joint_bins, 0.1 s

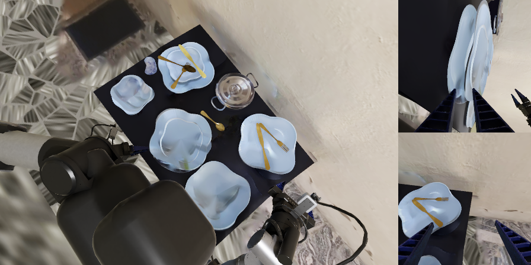R joints -10 -6 -7 -139 -15 88 -92, 433 -217 218, 80 14 -59, 14 -99 -4, 103. L joints 50 58 -32 -103 33 -44 11, 108 280 59, 84 -33 -43, 40 -17 90, 29. Camera 164 -13 1098, 15 19 -97, 78 -62 0

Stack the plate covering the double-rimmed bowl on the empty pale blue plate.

128 128 128 128 128 128 128 255 124 126 128 128 128 132 128 74
